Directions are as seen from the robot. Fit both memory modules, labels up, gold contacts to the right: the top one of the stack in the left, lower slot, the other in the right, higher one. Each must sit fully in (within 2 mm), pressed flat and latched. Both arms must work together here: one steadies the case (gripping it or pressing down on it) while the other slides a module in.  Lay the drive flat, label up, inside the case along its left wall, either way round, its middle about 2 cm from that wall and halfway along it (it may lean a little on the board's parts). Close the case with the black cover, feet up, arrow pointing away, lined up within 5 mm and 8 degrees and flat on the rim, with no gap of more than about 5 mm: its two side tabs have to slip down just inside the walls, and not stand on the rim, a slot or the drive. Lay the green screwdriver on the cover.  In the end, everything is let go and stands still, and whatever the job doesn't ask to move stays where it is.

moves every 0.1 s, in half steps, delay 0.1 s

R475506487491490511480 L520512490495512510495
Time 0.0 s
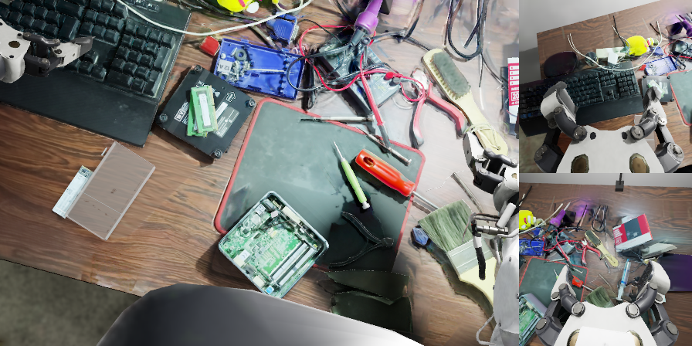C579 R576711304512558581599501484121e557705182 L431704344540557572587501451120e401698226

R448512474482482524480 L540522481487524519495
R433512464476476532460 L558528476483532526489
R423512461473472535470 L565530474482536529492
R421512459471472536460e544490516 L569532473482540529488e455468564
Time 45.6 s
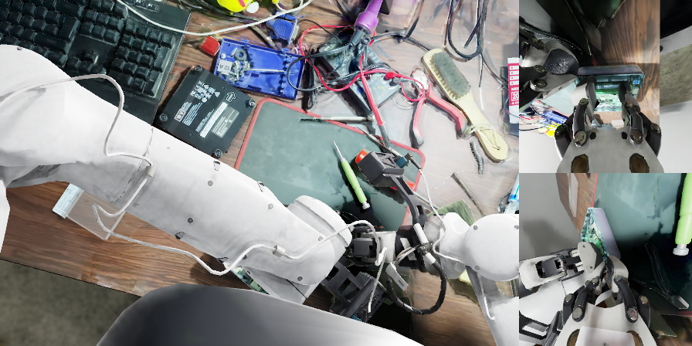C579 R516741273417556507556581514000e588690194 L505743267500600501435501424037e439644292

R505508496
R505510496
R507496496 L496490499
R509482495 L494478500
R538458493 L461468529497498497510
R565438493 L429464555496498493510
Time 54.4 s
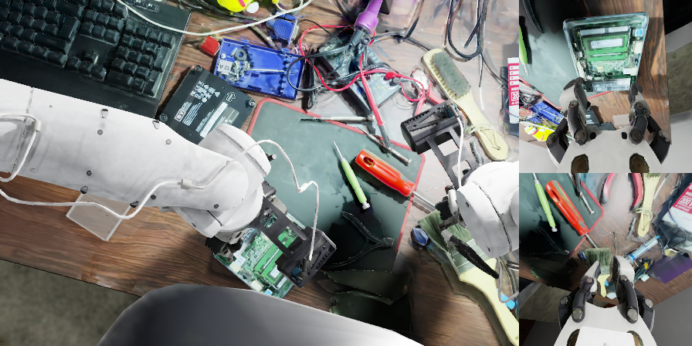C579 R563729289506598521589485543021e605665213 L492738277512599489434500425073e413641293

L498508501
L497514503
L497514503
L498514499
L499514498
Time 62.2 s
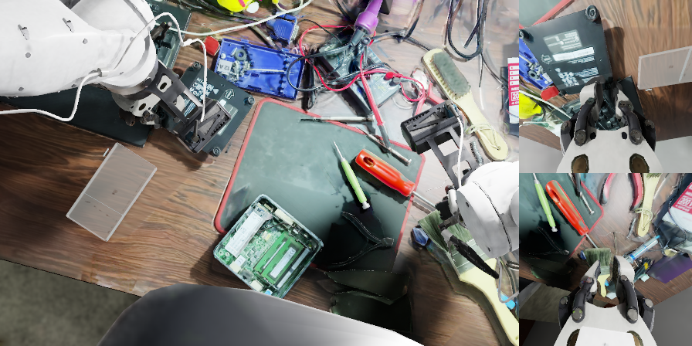C579 R563729289506598521589485543021e605665213 L461742320513598488432500427010e406625292

hold
L512472484
L521446466
L540450438502506499491
L552470415502510499491
L559486397500512500491e528476504
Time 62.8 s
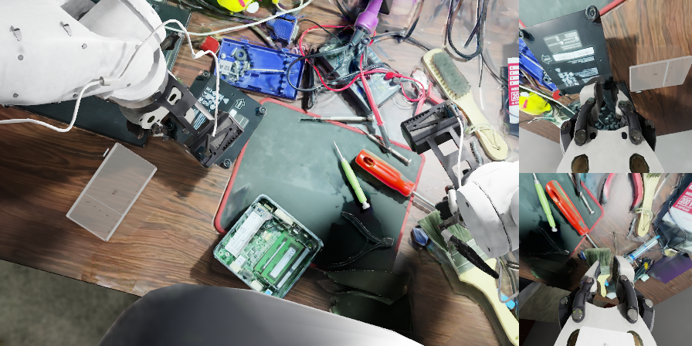C579 R563729289506598521589485543021e605665213 L466735311513598489432501427010e405620291

L559492398500512500491e538482507
L557500397501514502491
L556504395501514502491
L548504410500512500491
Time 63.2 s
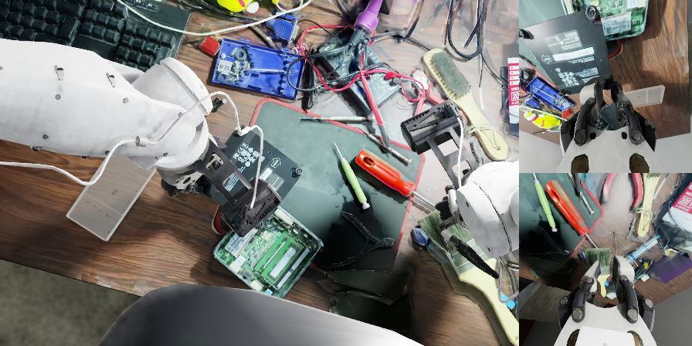C579 R563729289506598521589485543021e605665213 L478734291512599489427501432010e412618292

L539506428500508500491e530520508
L524504455e518520505
L517504466498504501491
L506502486
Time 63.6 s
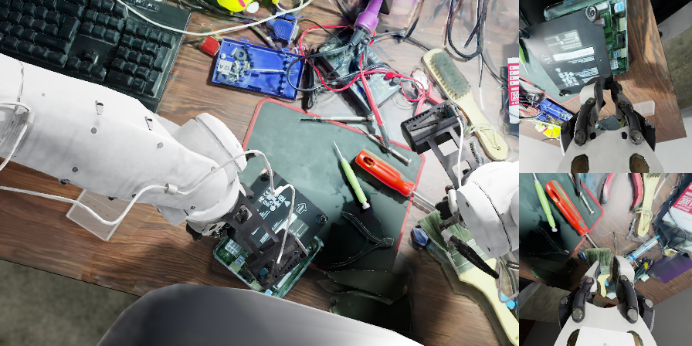C579 R563729289506598521589485543021e605665213 L485735279511599488424501435010e418620294

L502500493
hold
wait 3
L498500494
L495502489
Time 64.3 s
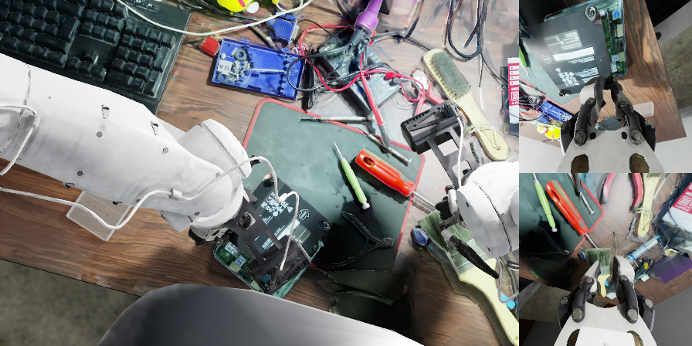C579 R563729289506598521589485543021e605665213 L486735277511599488423501436010e419621294

L493502485
L492502486
L492502486499500498491
L492502486
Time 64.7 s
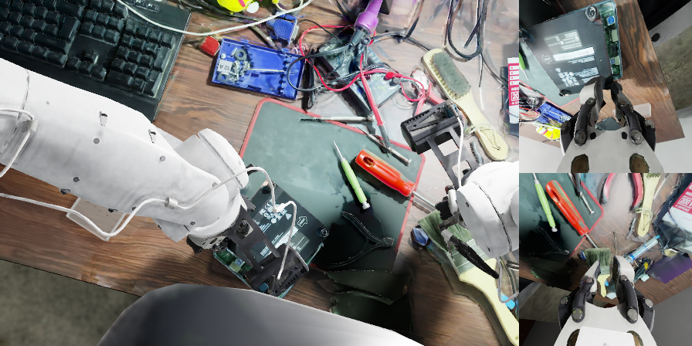C579 R563729289506598521589485543021e605665213 L485735275512599488423501436010e419621294

L493502490
L493502490
L493504490
L492504486
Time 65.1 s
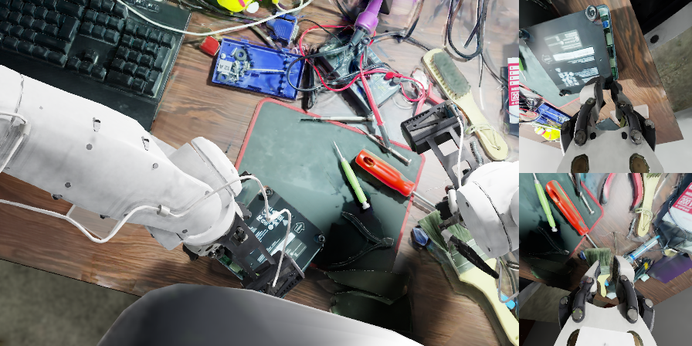C579 R563729289506598521589485543022e605665213 L484735272512598488423502436010e418621294

L492504486
L492502488
L494506495
L498510501
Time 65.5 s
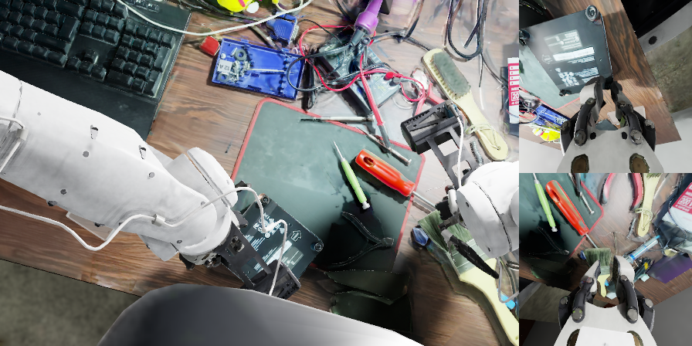C579 R563729289506598521589485543022e605665213 L483735270512598488423502436010e417621294

L499514502
L501516502
L500512500
L500512500
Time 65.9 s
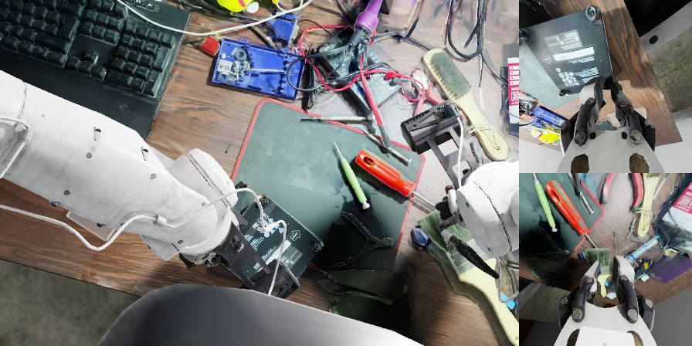C579 R563729289506598521589485543022e605665213 L483738270512599488423502436010e418623294

L500514500
L498514499e496518501
L498508499e494514500
hold
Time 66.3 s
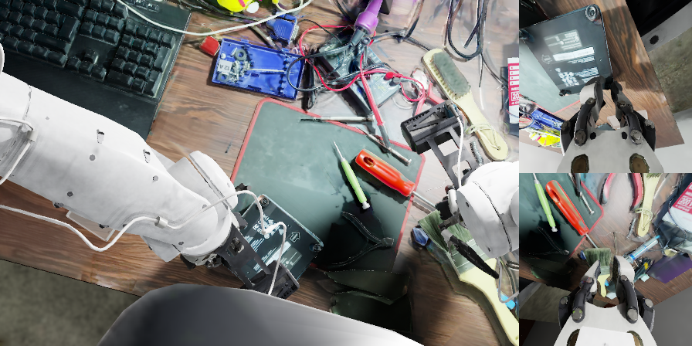C579 R563729289506598521589485543022e605665213 L483740270512599488423501436010e418625294

hold
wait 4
L500500500500500500515
L500500500500500500515
L500502500500500500512
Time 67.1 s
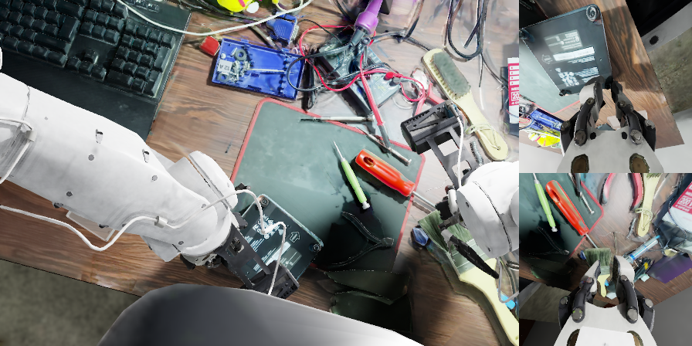C579 R563729289506598521589485543022e605665213 L483740270512598488423501436016e418625294

hold
hold
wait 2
R480502502 L500484500500500500509
R461506503 L500466500500500500509
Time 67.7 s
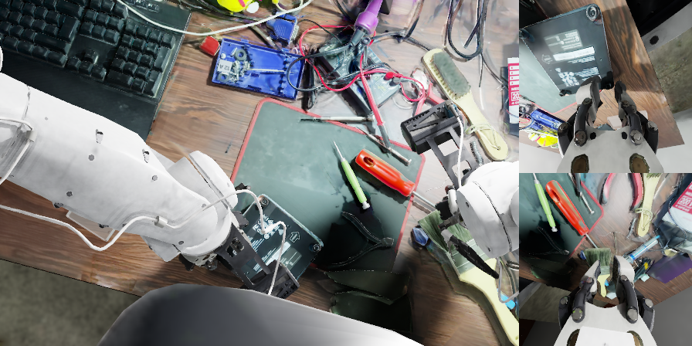C579 R563729289506598521589485542022e604665213 L483740270512598488423501436024e417625294

R443508505501498502500 L488444514502500499529
R439508504e487492540 L475432528502500499524
R434508503e486486544 L446444556502500499533
R437506507502496499500 L425458575502500499520e395480465
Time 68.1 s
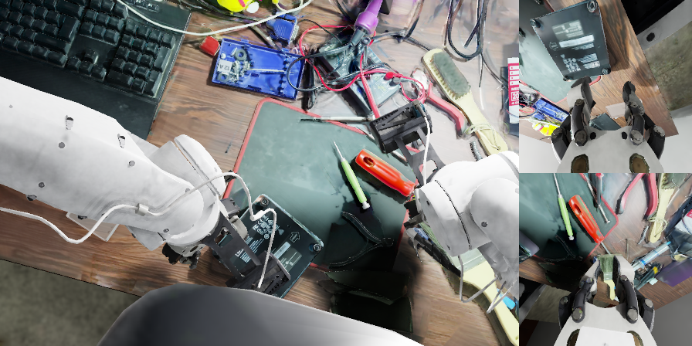C579 R552730290506598521590486542022e601666219 L478730274512599487423501437056e410618292

R439510506 L410468584500498500529e391492458
R443516505 L416470580499496498519
R447528506e477494540 L414470582502496499529
R452538506e477490540 L412468583502496499520
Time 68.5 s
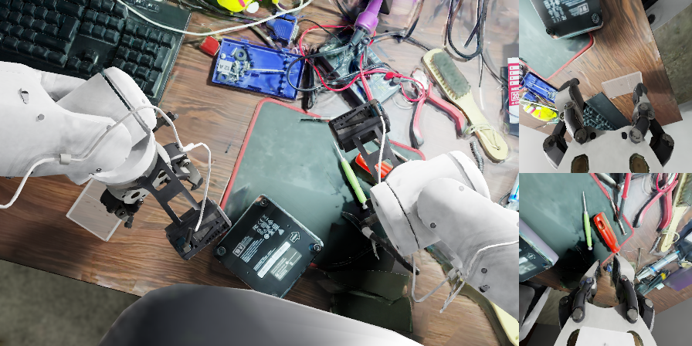C579 R540733291505597522589486543022e597667226 L461723289511599487422501437090e391616284

R467534510 L427472570501496498522
R473530508 L442478557499496498512e471484473
R483522505 L465484536500498500511e495476489
R488516502e495484518 L475488528502498501505
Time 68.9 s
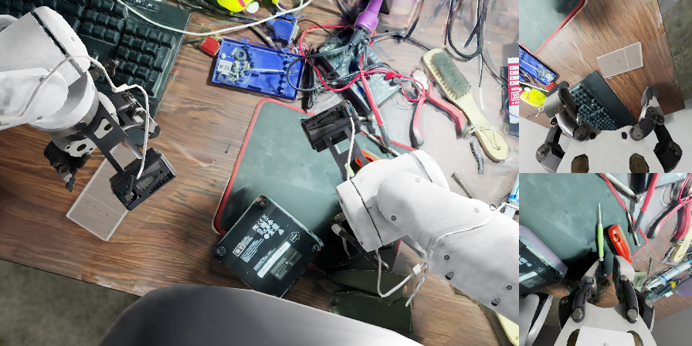C579 R534739292505597522589485543022e593667232 L447719302512598488423502436116e381615277

R494508502e500480515 L490494509
R501500504 L497498503e504492499
Le507490502
hold
